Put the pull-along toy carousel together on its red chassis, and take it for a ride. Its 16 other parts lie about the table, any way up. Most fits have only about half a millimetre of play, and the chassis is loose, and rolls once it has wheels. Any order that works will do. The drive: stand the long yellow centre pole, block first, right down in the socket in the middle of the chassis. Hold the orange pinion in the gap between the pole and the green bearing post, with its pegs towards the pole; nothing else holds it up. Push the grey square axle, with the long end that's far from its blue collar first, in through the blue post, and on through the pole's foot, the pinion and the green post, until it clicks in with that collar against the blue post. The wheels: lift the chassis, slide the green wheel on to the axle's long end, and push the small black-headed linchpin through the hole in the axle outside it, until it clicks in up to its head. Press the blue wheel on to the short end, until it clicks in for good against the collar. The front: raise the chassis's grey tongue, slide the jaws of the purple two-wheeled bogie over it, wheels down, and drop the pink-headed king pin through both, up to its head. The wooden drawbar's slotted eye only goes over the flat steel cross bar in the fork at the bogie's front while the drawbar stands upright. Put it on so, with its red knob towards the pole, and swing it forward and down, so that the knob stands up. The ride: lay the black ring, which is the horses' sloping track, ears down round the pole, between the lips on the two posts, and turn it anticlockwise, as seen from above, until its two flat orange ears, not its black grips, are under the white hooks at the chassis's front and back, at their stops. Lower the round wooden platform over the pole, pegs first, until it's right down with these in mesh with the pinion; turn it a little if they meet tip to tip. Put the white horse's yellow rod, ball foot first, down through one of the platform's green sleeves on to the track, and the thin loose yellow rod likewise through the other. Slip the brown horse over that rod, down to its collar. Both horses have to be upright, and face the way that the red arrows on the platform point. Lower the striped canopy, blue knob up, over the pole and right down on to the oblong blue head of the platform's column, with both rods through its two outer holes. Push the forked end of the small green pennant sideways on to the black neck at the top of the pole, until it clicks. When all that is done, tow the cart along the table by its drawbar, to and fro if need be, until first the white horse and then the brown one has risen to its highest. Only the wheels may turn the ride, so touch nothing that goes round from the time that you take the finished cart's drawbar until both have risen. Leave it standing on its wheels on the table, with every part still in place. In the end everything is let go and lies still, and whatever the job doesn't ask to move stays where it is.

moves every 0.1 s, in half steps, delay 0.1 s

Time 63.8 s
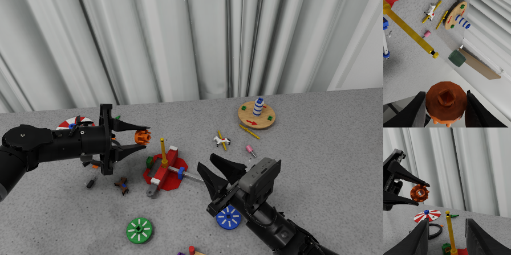C549 R511619328436498577576511564033 L471619343581546536511426567034

R584584552464536428500 L473594532476502546490
R569574553458520430500 L490596545481496534490
R556564545454508431500 L506590547485494527490
R541560536451494441500 L516574542490494519490
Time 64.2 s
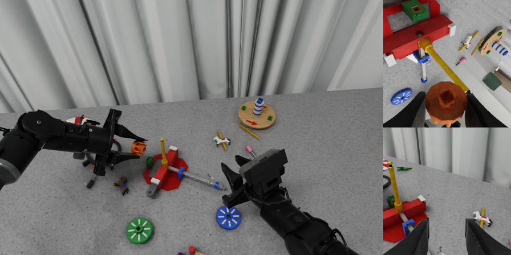C549 R523629336454535582586493551033 L470634348571566526529440574034

R522552522462486456500 L509542531497494512490
R508554517457474462500 L509534531501492508490
R497560512455458466500 L509528531503492506490
R493568505453444467500 L513530531503492506490
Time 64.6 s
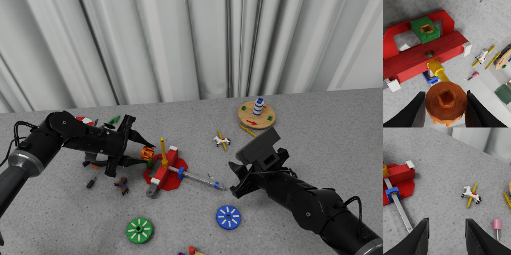C549 R526632339457557570578484561033 L473641350567570523532444576034

R487580493458438480500 L512530527501492506490
R482584482463440491500 L512528527503494506490
R481588472470450499500 L504514522504494504490
R481588464474458504500 L496504518506494505490
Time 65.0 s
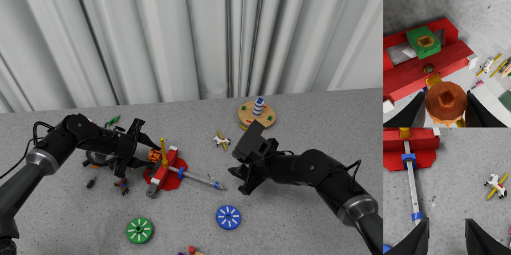C549 R526641340448572545554487583033 L476647353566572522533446577034

R484578460477468506500 L493494513506492503490
R486576457475476508500 L491492513508492503490
R486556459477484508500 L491492513506494503490
R485540462477490508500 L491492511506494503490
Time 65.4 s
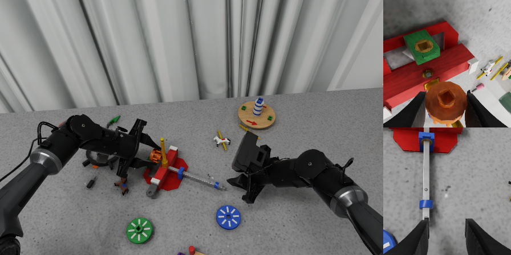C549 R526650339443574536541488590033 L477648354565572522533446577034

R487528467477492510500 L493492507506496503490
R487524469477494510500 L493492505
R487524469477494510500 L496492502
R485524470479494508500 L498496500
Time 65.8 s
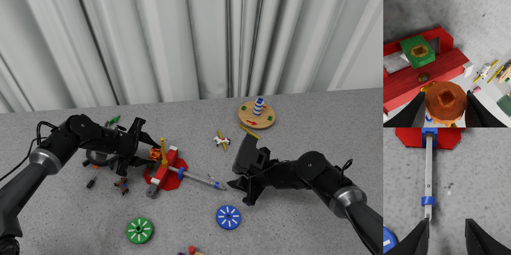C549 R526652338443574535540489591033 L476648355564573525532445577034

R487520471481494508500
R490512477486496505500
R494506483492496503500
R497502492
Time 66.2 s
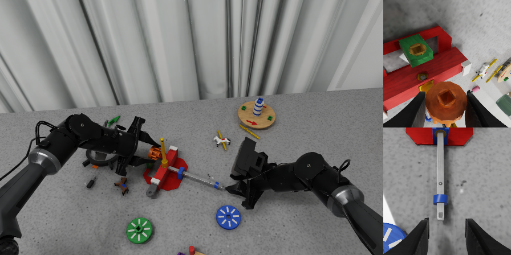C549 R524654335440575528539496592033 L476647355564572526532444576034

R498502496
hold
hold
hold
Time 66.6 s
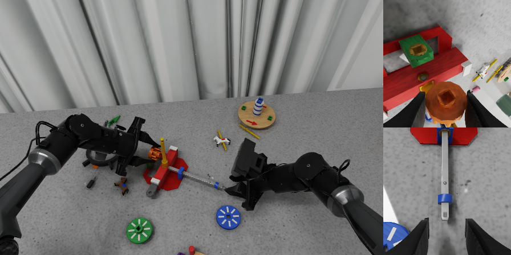C549 R524654335440575527538497592033 L476647355564573526532444576034

R494508503
R486518505
R481524506
R479524510
R481518510
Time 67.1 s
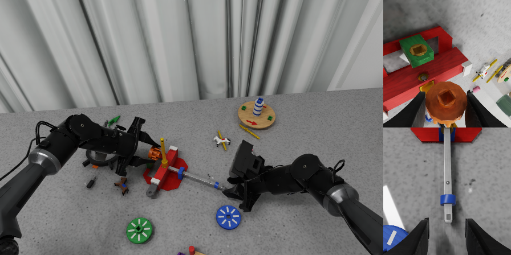C549 R522657335439575525539500592033 L476647355564573526532444577034

R483514508
R487510507
R491506505
R494502503
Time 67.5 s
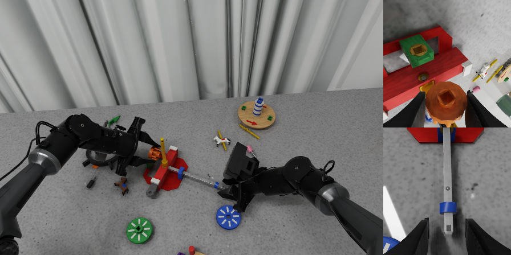C549 R520660336439575526539500592033 L476647355564573526532444577034

R496500504
R498500504
R498498502
R498498502
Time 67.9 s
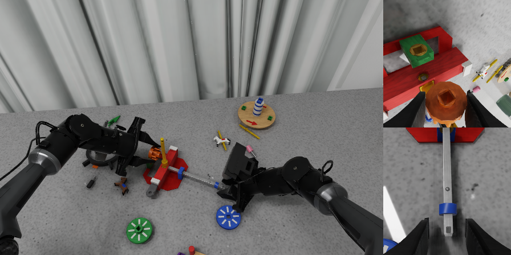C549 R520660336439575526539500592033 L476647355564573526532444577034

hold
R498498500502500498468
R500498500500500500468
R500498500500500500483
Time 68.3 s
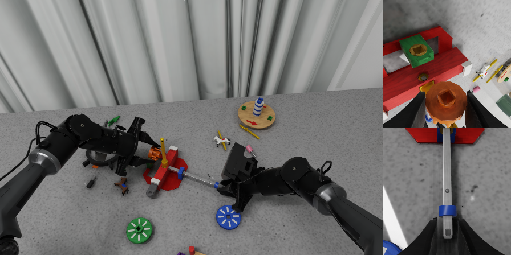C549 R519660336440575527539498592008 L476647355564573526532444577034

R502498500500500500494
R500498500500500500494
R500498500500500500494
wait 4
L500506500
L500512500498498498490
L500516500
L500512502
